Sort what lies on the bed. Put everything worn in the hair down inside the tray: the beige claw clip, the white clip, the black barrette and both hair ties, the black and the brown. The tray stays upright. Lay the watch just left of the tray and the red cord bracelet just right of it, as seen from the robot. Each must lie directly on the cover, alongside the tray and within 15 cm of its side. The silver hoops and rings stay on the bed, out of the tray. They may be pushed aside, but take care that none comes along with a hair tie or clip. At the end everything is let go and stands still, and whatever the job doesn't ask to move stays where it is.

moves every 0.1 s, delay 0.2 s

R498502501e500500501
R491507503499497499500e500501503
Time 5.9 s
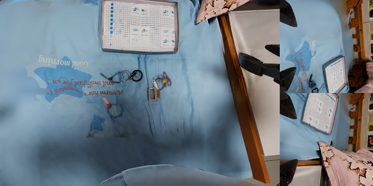C575 R591599314474558577595500531093e586589195 L401600272529557577594496467092e441580165

R479514505497493499500e499502507
R468520508496490498500e499503512
R457525509495487496500e498504514
R447530507494483494500e497504516
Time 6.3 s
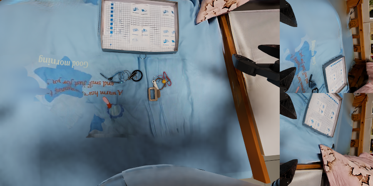C575 R586602315471561574593500536093e586590197 L401600272529557577594496467092e441580165

R439534503493480492500e497504517
R435537497493478490500e497504517
R431539490492475488500e496503517
R432540483492474486500e496503517
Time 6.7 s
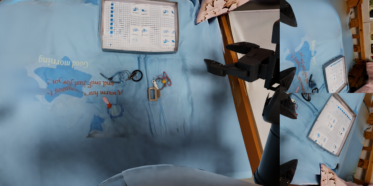C575 R566615317463570561582494557093e584591203 L401600272529557577594496467092e441580165

R435538477493473483500e496503517
R441537470494472482500e497502515
R448534467495473481500e497501513
R459532465496475480500e498501512
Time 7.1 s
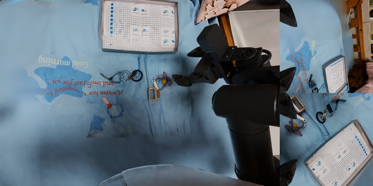C575 R541630309462584539554486583093e583592209 L401600272529557577594496467092e441580165

R467527466497476481500e499501510
R476523470498479483500e500500508
R484518475500483486500e500500506
R490513481500487489500e501500504
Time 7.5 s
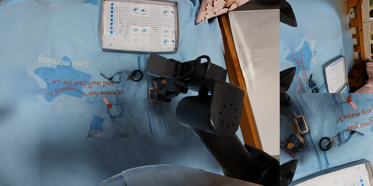C575 R526642296476594523519481596093e582593213 L401600272529557577594496467092e441580165

R495508488500492493500e501500503
R498503496500497497500e501500502
hold
hold
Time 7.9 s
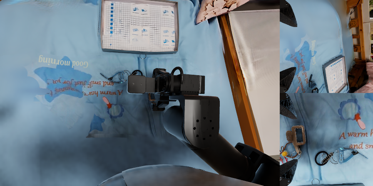C575 R522647290485597521501479598093e582593215 L401600272529557577594496467092e441580165

hold
hold
R505508498495499500482
R510516496490498501482
R509522501493499500485
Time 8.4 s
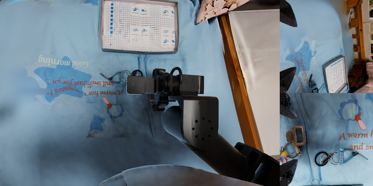C575 R522647289486597520501479598093e582593215 L401600272529557577594496467092e441580165

R505525504497500499493e507498512
R499521501e506498512
R500514502
R498507501500500500465
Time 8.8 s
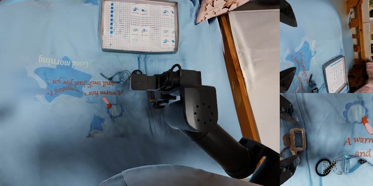C575 R524656288485598510499490599075e584592219 L401600272529557577594496467092e441580165

R499503500500500500465
R498500500500500501472
R498499500500500501484
R498499500500500501484
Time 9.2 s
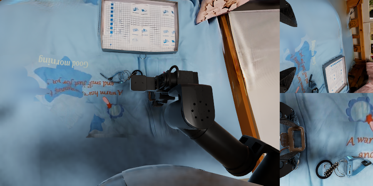C575 R525659289486598510499490599057e584592220 L401600272529557577594496467092e441580165

R498500500500499500484
R499494500501498500490
R499488501502497499490
R503476513506493497490
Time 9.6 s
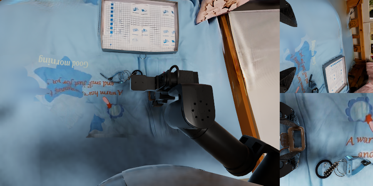C575 R525659289485598510499490599057e584592220 L401600272529557577594496467092e441580165

R506468524508490496490e520492527
R509463533510489496490e522489533
R509462536510488495490
R505477521506492497490
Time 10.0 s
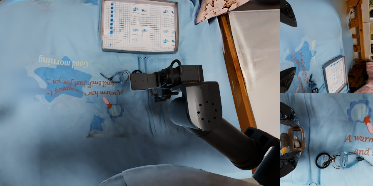C575 R526649295488598516488482598057e589591226 L401600272529557577594496467092e441580165

R502491509503498499490
hold
hold
hold
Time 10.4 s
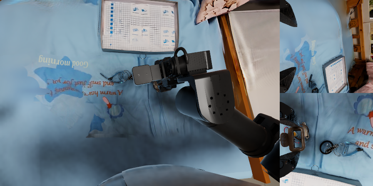C575 R527641302489597523479476595057e593588233 L401600272529557577594496467092e441580165

R504500514500494498490
R507501529501489497490
R512499536503491496490
R512499536502491496490
R510500536501488496490
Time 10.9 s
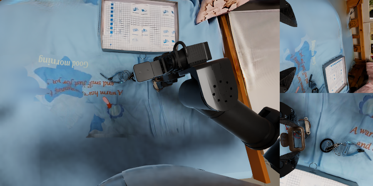C575 R528642308490597522469476592057e595586237 L401600272529557577594496467092e441580165

R512498537502490496490
R512498536502491496490e508484527
R511499537502489496490e506482528
R511498535502490496490
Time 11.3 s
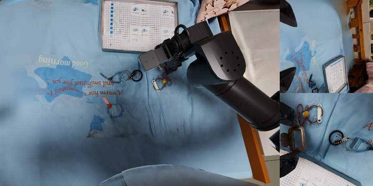C575 R531643320491597521453477585057e597582247 L401600272529557577594496467092e441580165

R510499534502490496490
R510500536502489496490
R511499534502490496490
R511499534502490496490
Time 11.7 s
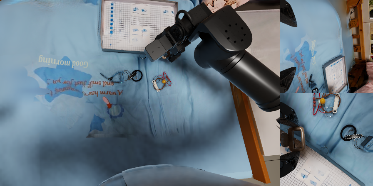C575 R534643333492597522439478576057e598576256 L401600272529557577594496467092e441580165

R509501535501489496490
R508500533501490497490
R506507531501493498490
R505518529501495498490
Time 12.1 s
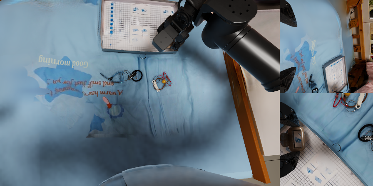C575 R538644346494597523426480564057e595569265 L401600272529557577594496467092e441580165

R503518523500496498490
R502513512
R501509505
R500506500500500500516
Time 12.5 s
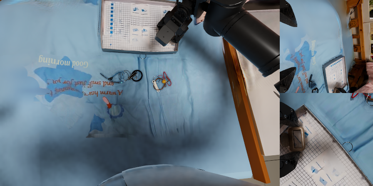C575 R540649355494597523421481559057e589565272 L401600272529557577594496467092e441580165

R499502500500500500516
R499500500500500500514
R499500500500500500506
hold
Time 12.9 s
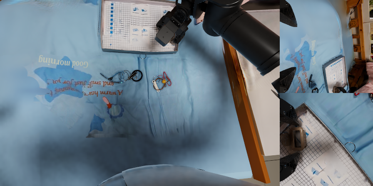C575 R540652357494597523421481559069e587565273 L401600272529557577594496467092e441580165

hold
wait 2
R499484495
R498468491
R496464482501500501460
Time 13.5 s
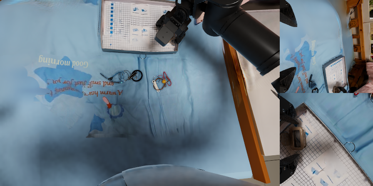C575 R540651356495597523421482559072e588565272 L401600272529557577594496467092e441580165

R495469473501500500460
R496486479500499500460
R497496493500499501476
R503500500500500500488
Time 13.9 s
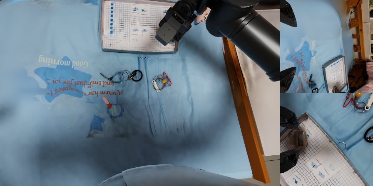C575 R538638349495597524421481559040e595566269 L401600272529557577594496467092e441580165

R502500500500500500495
hold
hold
hold
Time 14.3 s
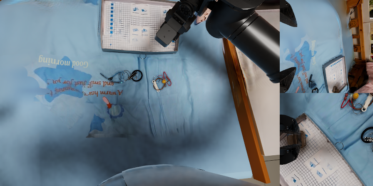C575 R538638348495597524421481558023e596566268 L401600272529557577594496467092e441580165

hold
R497501496500497500500e501500500
R489503485500488498500e503499500
R481507469500477495500e505498499
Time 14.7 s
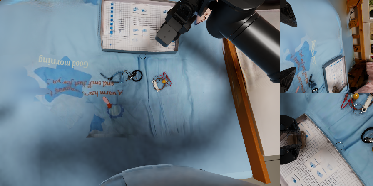C575 R538638348494597524421481558023e596566268 L401600272529557577594496467092e441580165

R476510453499468493500e507497499
R478512441498462492500e509496499
R484515432497460491500e510495499
R493516430496461492500e510495498
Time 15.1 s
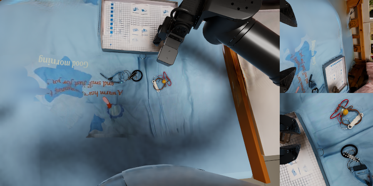C575 R530641333493598520404488526023e599565267 L401600272529557577594496467092e441580165

R500514434496465493500e509496498
R506511448497473494500e508496498
R505506467498483496500e505497499
R503502488499494498500e502498500
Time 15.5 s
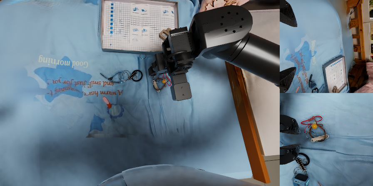C575 R527647306495599511403498474023e602564266 L401600272529557577594496467092e441580165

hold
R501499502
hold
hold
